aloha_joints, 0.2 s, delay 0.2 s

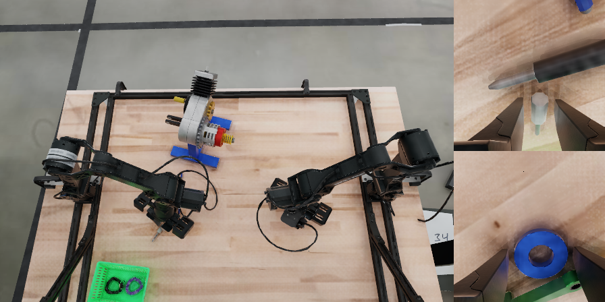R joints 10 100 48 -39 -1 -49, -43 -206 12, -1 0 -100, 53 85 0, 44. L joints -7 110 57 -48 22 -63, -104 215 17, -34 23 -91, -55 -84 0, 20. Camera -276 -16 1053, 38 2 -92, 0 -100 -3
[-0.130, 1.925, 0.998, -0.845, 0.387, -1.098, 0.25, 0.171, 1.752, 0.845, -0.682, -0.010, -0.848, 0.55]

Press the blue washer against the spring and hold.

[-0.132, 1.928, 0.993, -0.836, 0.387, -1.100, 0.00, 0.171, 1.751, 0.845, -0.681, -0.012, -0.848, 0.31]
